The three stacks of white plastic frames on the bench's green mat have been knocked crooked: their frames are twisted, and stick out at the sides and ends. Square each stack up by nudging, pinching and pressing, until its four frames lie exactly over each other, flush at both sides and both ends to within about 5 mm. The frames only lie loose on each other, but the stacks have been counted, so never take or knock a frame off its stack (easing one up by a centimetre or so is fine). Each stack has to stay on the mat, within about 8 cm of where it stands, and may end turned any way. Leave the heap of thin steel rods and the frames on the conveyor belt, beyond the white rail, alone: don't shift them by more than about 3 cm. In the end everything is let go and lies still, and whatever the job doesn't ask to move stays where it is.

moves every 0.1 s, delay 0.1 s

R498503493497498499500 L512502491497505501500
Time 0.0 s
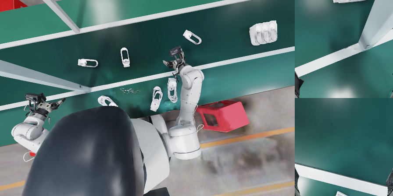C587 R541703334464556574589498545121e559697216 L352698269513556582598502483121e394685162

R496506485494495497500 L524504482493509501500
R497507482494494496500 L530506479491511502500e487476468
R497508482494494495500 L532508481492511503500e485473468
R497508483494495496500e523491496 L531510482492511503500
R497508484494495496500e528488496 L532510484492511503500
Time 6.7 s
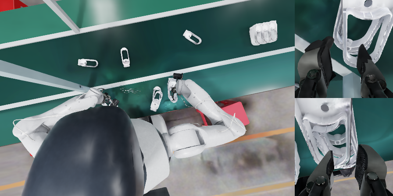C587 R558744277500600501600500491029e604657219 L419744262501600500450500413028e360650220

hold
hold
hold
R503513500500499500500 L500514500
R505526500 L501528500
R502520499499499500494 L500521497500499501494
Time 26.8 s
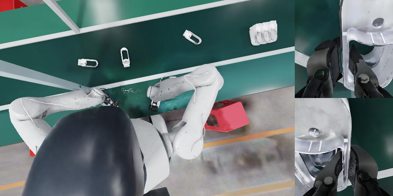C587 R512752270500600499403500523006e567633279 L417754263501600500441500419006e372630243

R503502485500511500500 L502502500
R502503490500506500500 L502503500
R499504495 L501504500
R499503500500500500520 L500502501500500500519
R500501501500500500520 L501501501500500500519
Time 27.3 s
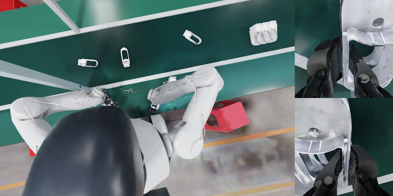C587 R514754265500600499406500534009e568635278 L418755263500600500441500419009e372631243

R500509501500500500514 L501509500500500500514
R500518501 L501517500
R500514499500500500488 L501513499500500500488
R500505498500500500494 L500505499500500500494e498507498
R500501499500500500489 L500501500500500500489e497504497
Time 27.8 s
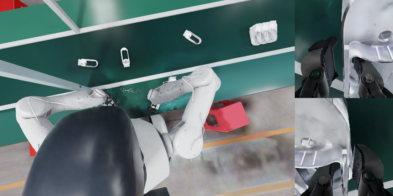C587 R513758266500600499406500534019e567638279 L418759263500600500441500419019e374634244

R500500500500500500491 L500500501500500500491
R500500500500500500492 L500499502500500500492
R500500500500500500495 L500499502500500500495
R500500500500500500495 L500499501500500500495
R500500500500500500495 L500500501500500500495
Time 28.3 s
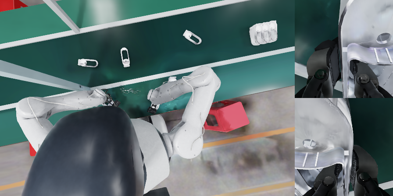C587 R513758266500600499406500534006e567638279 L418760263500600500441500419006e373634243

R500500500500500500495 L500500500500500500495
R500497503500498500504 L500496500500500500504
R499493506500497500500 L500493500
R499495510500495500500 L499494502
R499498512500493500500 L498497502
R500501514501493500500 L498501501
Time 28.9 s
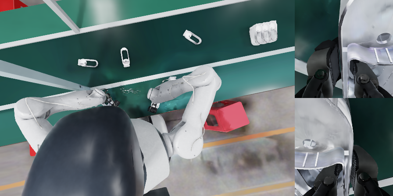C587 R513757268500600498404500528006e567636279 L418758263500600500441500419006e373633243

R499503514501493500500 L499503501
R500504508500496500500 L499504501
R500503503 L500504499
R500502500500500500520 L500503498500500500519
R500501500500500500520 L500502499500500500519
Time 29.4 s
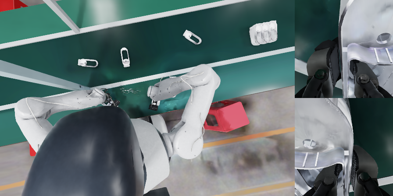C587 R513758272500600499402500521009e564635280 L417759264500600500441500419009e373634243

R500508500500500500514e492503503 L500509499500500500513
R500516500e490508503 L500516499
R501512499500500499488 L501512497499501500488
R501504499500500499494 L500505497499501500494
R500501500500500500489 L499501499500500500489
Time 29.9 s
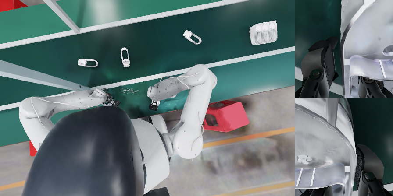C587 R513762272500600499402500521019e562637281 L417763264501600500441501419018e374637244

R500501500500500500491 L499502498500500500491
R500500500500500500492 L499501498500500500492
R500499500500500500495 L499501498499500500495
R500500500500500500522 L499501499499500500522
R500500500500500500523 L499501499500500500522
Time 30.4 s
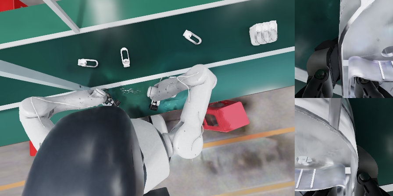C587 R513762272500600499402500521009e562637281 L417763264501600500441501419009e374637244

R500500500500500500516 L499501499500500500516
hold
R500491500 L500491500
R500482500 L500481500
R500473501 L500472503
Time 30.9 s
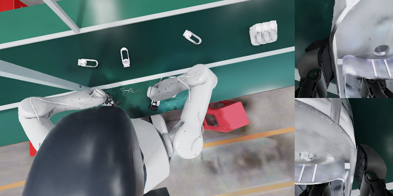C587 R513760271500600499402500521028e563636280 L417761263501600499441500419028e373635243

R500469501 L501468504e487483491
R499464502 L502463504e486481489
R499460503 L502459504
R498467501500506501500 L503465501501505499500
R496476498500511501500e506482496 L504473497501509499500
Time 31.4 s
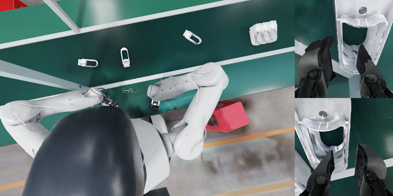C587 R513744271500600498403501523028e568625279 L417745262501600499440499420028e367626239

R493481489499515501540e501488498 L507479484500512499540
R491481484499517501540 L508481475499515499540
R487485478498518501540 L510485469498516498540e500481499
R487488478499518501540 L510489470499515498540e504482502
R492494485499509501540 L505494481500509500540
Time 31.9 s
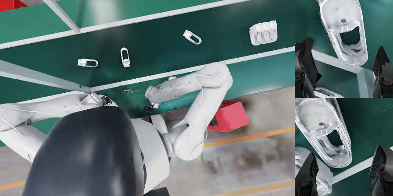C587 R510735265499600497413500549072e570621277 L420736253503600497424500435071e365618236

R493496486499507501534 L505495484499508499534
R492497486499511501518 L506495484500509499519
R492497484498509501507 L506496482499508500508e509488507
R494498488499506500500 L504497487499506500500e511487509
R495498490500505500500 L502497490500506500500
